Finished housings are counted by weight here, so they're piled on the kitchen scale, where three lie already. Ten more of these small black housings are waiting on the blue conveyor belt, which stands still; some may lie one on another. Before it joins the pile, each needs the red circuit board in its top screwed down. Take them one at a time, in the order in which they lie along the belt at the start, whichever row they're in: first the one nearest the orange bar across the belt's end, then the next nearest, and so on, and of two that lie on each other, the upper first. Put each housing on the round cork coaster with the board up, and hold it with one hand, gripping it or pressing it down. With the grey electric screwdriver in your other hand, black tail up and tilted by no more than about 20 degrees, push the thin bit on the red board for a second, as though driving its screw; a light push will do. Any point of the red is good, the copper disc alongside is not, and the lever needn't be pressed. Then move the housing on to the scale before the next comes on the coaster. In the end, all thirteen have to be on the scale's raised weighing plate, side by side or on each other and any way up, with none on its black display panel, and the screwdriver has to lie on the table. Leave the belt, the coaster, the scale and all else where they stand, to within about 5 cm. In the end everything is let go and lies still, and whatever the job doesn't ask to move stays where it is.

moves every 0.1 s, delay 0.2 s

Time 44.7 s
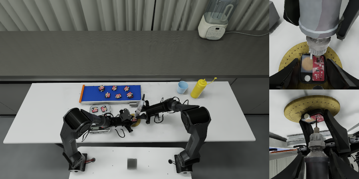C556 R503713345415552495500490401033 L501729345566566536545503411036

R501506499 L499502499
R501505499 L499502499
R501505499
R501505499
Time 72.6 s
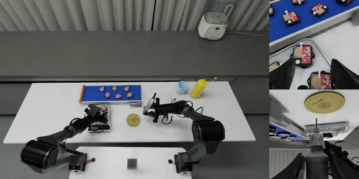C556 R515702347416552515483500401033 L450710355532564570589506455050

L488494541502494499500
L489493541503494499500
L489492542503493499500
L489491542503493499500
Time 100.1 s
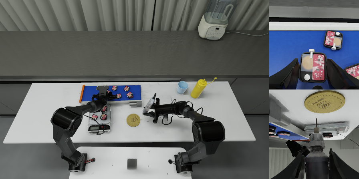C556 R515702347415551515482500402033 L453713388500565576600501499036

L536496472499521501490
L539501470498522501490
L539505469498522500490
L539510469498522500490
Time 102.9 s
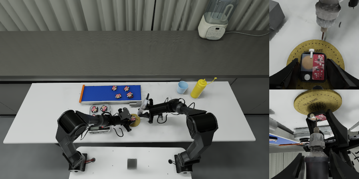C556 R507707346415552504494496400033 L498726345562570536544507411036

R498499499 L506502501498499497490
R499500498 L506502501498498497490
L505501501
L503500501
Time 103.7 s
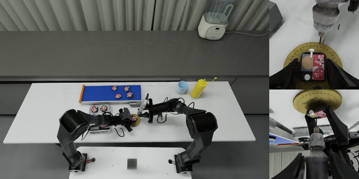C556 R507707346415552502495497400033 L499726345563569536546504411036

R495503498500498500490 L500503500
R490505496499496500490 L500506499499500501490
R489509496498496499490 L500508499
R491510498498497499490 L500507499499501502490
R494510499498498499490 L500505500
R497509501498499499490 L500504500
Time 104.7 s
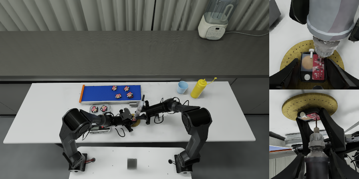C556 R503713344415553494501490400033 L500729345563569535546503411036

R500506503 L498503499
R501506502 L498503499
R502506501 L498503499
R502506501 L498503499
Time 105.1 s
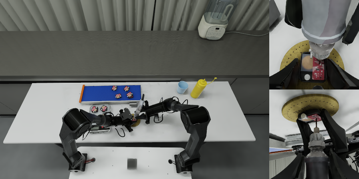C556 R502713345415552493501488401033 L500729345563569535546503411036

R502506501 L498503499
R502506501 L498503499
R502505501 L498502499
R502505501 L498502499
R502505501 L498502499
R502505501 L499502499
R502504501 L499502499
R502504501 L499502499
R502504500 L499502499
R502504501 L499502499
R502504501 L499502499
R502503501 L499502499
R502503501
R502503500
R502503501
R502503501
R501503501
R501503501
R501503500
R502503501
R502488498505501501490
R503474496509501502490
R509464498509503502490 L499494500501500500490
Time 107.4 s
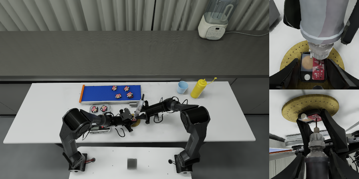C556 R502713344415552493502489401033 L500729345563569535545504411036

R513455500506506503490 L499488500502500499490
R517455501503508505490 L494476500504499497490
R521462502502511506490 L489464500506498495490
R520474501501510506490 L480461502506494495490
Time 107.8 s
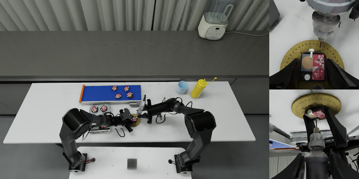C556 R507707346417556503495499400033 L499729344563570535545504411036

R517483501501509506490 L473461506505490495490
R510487501501506506490 L467465507504486496490
R505488501501505507490 L464468508503484496490
R500485501501503507490 L463469507503483495490
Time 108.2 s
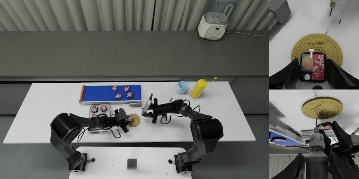C556 R515706346418556512486500401033 L490722343560569541552506415036

R497483500501502507490 L462470507504484495490
R495482500500501507490 L462472507504484495490
R494482499500501507490 L462473507505483495490
R494482499500501507490 L461476507505483495490
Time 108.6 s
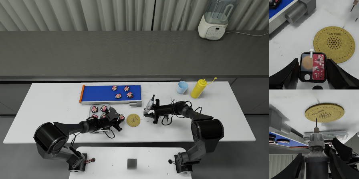C556 R517707347418556514484501401033 L476716343552568552566507425036

R494482499500501506490 L460478506505483496490
R495484498500500506490 L459481506505483497490
R496488498499500505490 L459483506505484497490
R497493499 L459487506506483497490
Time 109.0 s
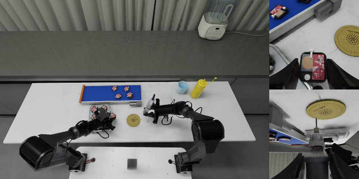C556 R516704347417553515483501402033 L462711343542566563579507439036

R499496500 L459489506506483497490
L459494506505484498490
L461496506505484498490
L475495506504489498490
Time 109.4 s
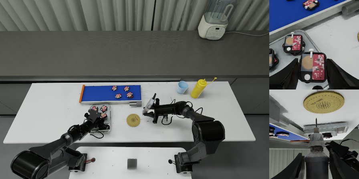C556 R515703346415551515483499402033 L448711343529564571590507457036

L483499507503492498490
L487502509502493498490
L487505509501494498490
L492502508501496498490
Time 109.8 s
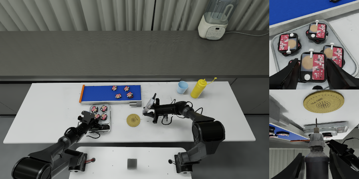C556 R515703346415551515482499402033 L439714343520565573594507468036

L493500508501497498490
L494500508501497499490
L494500508501497499490
L494500508501497499490
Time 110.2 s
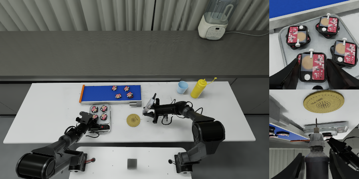C556 R515703346415551515482499402033 L436717343517567572596506473036

L496497508502498499490
L499495508
L501494508503500499490
L502494508503500499490
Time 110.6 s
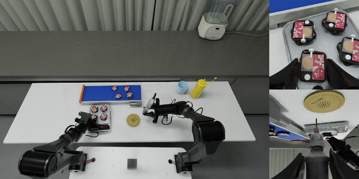C556 R515702347415551515482500402033 L434718343514569571597506475036

L502494508503500499490
L501494508503500499490
L501494507503500499490
L502494506
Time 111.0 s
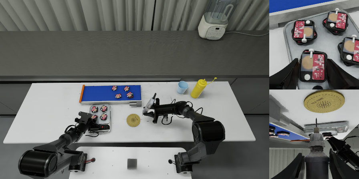C556 R515702347415551515482500402033 L434718343514569571597505476036

L502498505501500499490
L501503503498500500490
L500505502
L500505501498500500490
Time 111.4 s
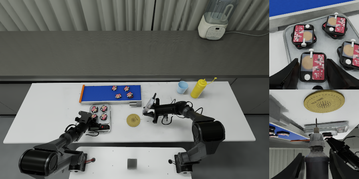C556 R515702347415551515482500402033 L434718345515568572597505476036

L500504500498500500490
L500502500499500500514
L500502499499500500508
L500502499
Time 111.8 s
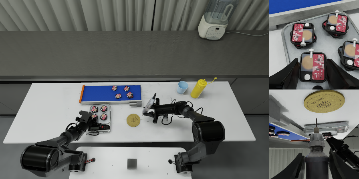C556 R515702347415551515482500402033 L435719345515569571597504475039

hold
hold
hold
hold
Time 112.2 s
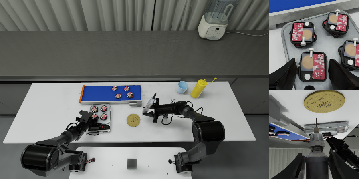C556 R515702347415551515482500402033 L435719345515569570597504475044

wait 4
L499491500504500500500
L499481500508500499500
L505476510508501499507
L509477519505501498507
L513482529501501498500
L516486535498501498500
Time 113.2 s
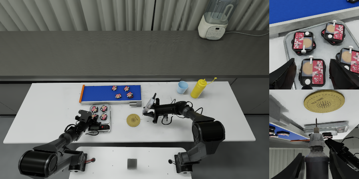C556 R515702347415551515482500402033 L436713348516564575596506474050

L517493537496501498500
L517495537496501499500
L517496536497502499500
L517495536
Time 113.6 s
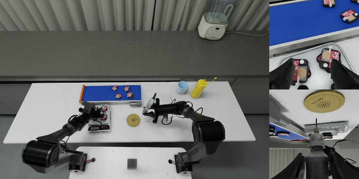C556 R515702347415551515482500402033 L441710360519565574596502473050

L517494537
L518492537
L517491537499499500500
L517490537
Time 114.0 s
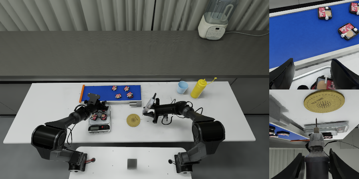C556 R515702347415551515482500402033 L447710373521567572596501471050

L516490537498497501500
L516488536498496503500
L517487536499496503500
L516486534501496502500
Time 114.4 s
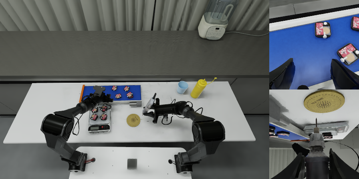C556 R515702347415551515482500402033 L453710386518569570597501474050

L510486523502497501500
L508485519503498501500
L506483517504499501500
L506481518504499501500
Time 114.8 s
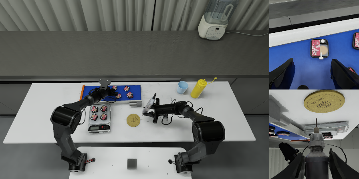C556 R515702347415551515482500402033 L458710396515570569597501477050

L505481515504499501500
L503481510504499501500
L502481507504499501500
L502480507504499501500
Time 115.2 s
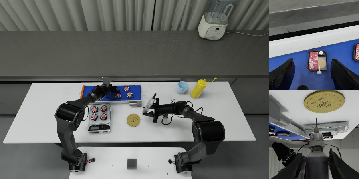C556 R515702347415551515482500402033 L461710401515569570597502477050

L502479507504500501500
L502478507504500501500
L502478507505500501500
L502478507504499501500
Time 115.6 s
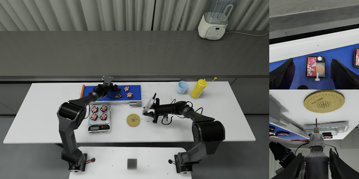C556 R515702347415551515482500402033 L462711404515569571597502477050

L501478504504499501500
L500477502504500501500
L498478500504499501500
L498478500504499501500
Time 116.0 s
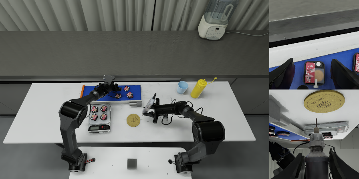C556 R515702347415551515482500402033 L463711405515568571597502477050

L498477500504499501500
L498477499504500501500
L499478499503500501500
L499483500
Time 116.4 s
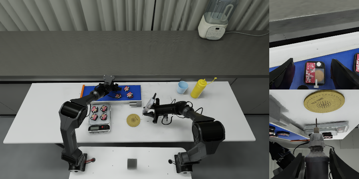C556 R515702347415551515482500402033 L463710405514568572597503478050

L500490500
L500496500
hold
hold
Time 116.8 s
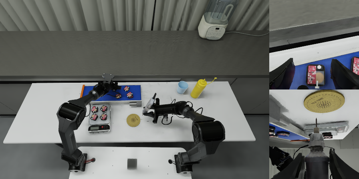C556 R515702347415551515482500402033 L462706405514567573597504478050

hold
L501511500498500500500
L502522499496500501500
L503532499495500501500
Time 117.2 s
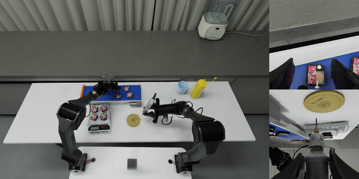C556 R515702347415551515482500402033 L462706405514567573597504478050

L504539499493501502500
L503536499494501502500
L503530499495501502500
L502523500496501501500
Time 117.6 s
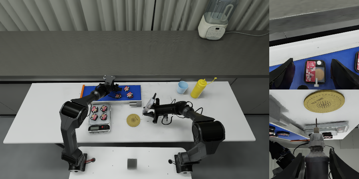C556 R515702347415551515482500402033 L463714405512571569597505478050

L502520500497501501500
L501515500
L501511500
L501508500499500499474
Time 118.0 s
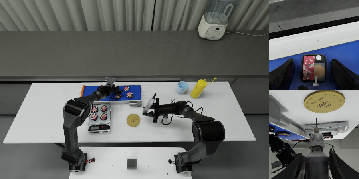C556 R515702347415551515482500402033 L463719405512573567597506477050

L501507500499500499474
L501507500499500500485
L500507499498501500489
L500506500499501500489
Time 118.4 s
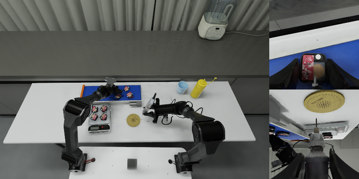C556 R515702347415551515482500402033 L463720405512573567597505477036

L500505499499501500489
L500497499500500499490
L500489499502500499490
L500479499504500499490
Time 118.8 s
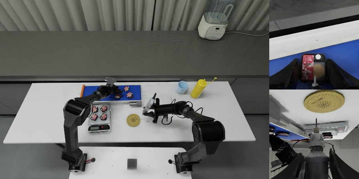C556 R515702347415551515482500402033 L463720405512573567597505476036

L500471499506499498490
L500473499505500498490
L500480499504500499490
L500488498
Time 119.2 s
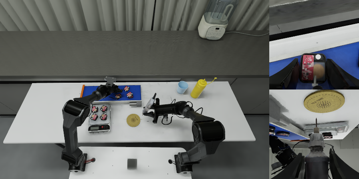C556 R515702347415551515482500402033 L463715405513571570597505477036

L500491498
L500491498
L500491498
L500493499
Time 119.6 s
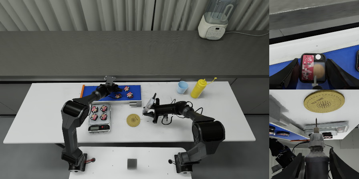C556 R515702347415551515482500402033 L463714405513570570597504477036

L500496499
hold
hold
hold
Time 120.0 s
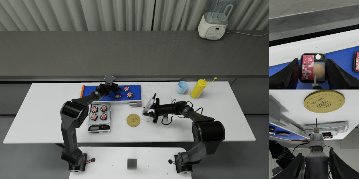C556 R515702347415551515482500402033 L464712405514569571597504477036

hold
L506498490500503500490
L513497480500506501490
L520496471500510502490
L524497467500512502490
L525499465500514502490
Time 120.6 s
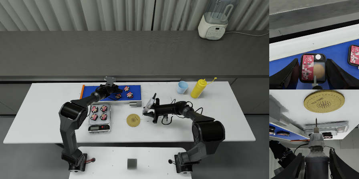C556 R515702347415551515482500402033 L466711400516570570596506472036

L524501465500515502490
L524503465501516500490
L525505465502517497490
L525507465501518497490
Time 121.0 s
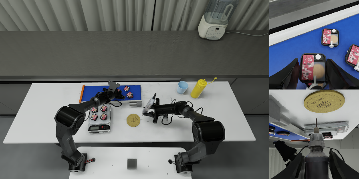C556 R515702347415551515482500402033 L474710388526570567590507458036

L526509465501517499490
L526512466500516500490
L525514466499515500490
L524516467499514500490
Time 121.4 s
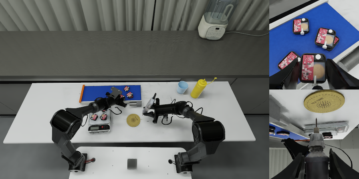C556 R515702347415551515482500402033 L481712376539569561580507440036

L524517466498514500490
R495503501500498499490 L525518466498514500490
R490505502499496499490 L525518467498514499490
R484509503498494499490 L524518467498515499490
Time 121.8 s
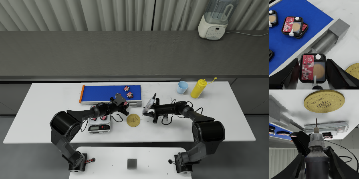C556 R515702347415551515483500402033 L488716364548570553569507428036

R481512502497493499490 L522517469498514499490
R485511501497494499490 L517515477498510499490
R487509500498495499490 L515516480498509500490
R489508500498496499490 L513517483498508500490
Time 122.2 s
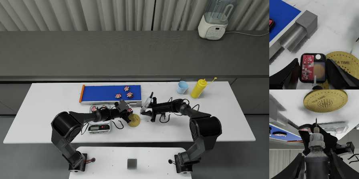C556 R510704348415551509489499401033 L494719354556570545557507418036

R490507500498496499490 L512517484497507500490
R491506500498497499490 L510517486497506500490
R493505499499497500490 L507515489497504500490
R494504498 L506515490497503500490
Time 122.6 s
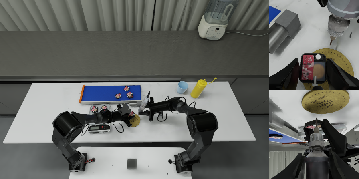C556 R508706349415552505492497400033 L497720349559570540550507414036

R494503498499498500490 L505516491497502501490
R494502499 L505517492496502501490
R494502499499498500490 L505517492496501501490
R494502499 L505517492495501500490
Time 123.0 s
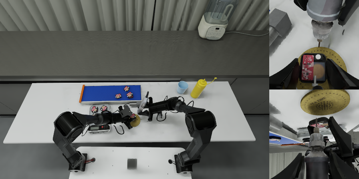C556 R507707349415552504493496400033 L499722347560571537546508412036

R495502498 L504515494496500500490
R496501498 L502513497496499500490
R497501498 L502511498497499500490
R498500498 L501511498497499500490
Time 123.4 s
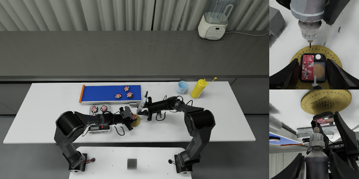C556 R506708350415552503494496400033 L500723345560572536545507411036

R498500498 L501511498497499500490
R498500498 L501511499497499500490
R498500498 L501508499
R498500499 L501505499
R499501499
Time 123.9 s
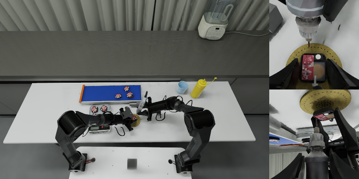C556 R505708349415552502495496400033 L500726345559573535545506411036

hold
hold
hold
R496502498500498500490 L500503500
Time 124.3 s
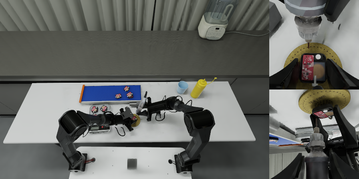C556 R505708349415552502495495400033 L500726345560573534545505411036

R493505497499496500490 L500505500499500501490
R491508497498496499490 L500507500
R492509497498496499490 L500507500498500501490
R495507498 L500504500
R498507499498499499490 L500502501
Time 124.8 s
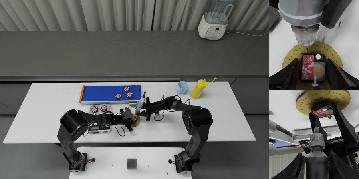C556 R503710348415552498498493400033 L500728345559574533545504411036

R499507500 L500502501
R500507501498500499490 L500502501
R500507501 L499502501
R500507502498500499490 L499502501
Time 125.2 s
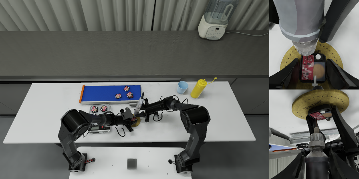C556 R502713348415553495500491400033 L500728344559573533545504411036

R500507502 L499502501
R500507501 L499502501
R501506501 L499502501
R501506501 L499502501
